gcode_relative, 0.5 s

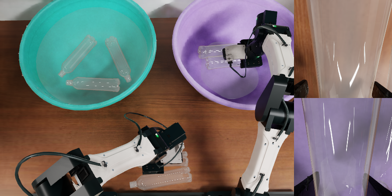R 516 -326 50, 23 5 -97, 97 9 23, 49. L 143 31 29, 0 1 -100, -100 -5 0, 67. Camera 19 34 900, 37 1 -93, -1 -100 -2

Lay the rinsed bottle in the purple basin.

T1 G91 G1 X0.5 Y-0.7 Z-4.2 A0.0 B0.0 C0.0 S6.3
T2 G91 G1 X-0.4 Y-0.2 Z-3.1 A0.0 B0.0 C0.0 S68.0
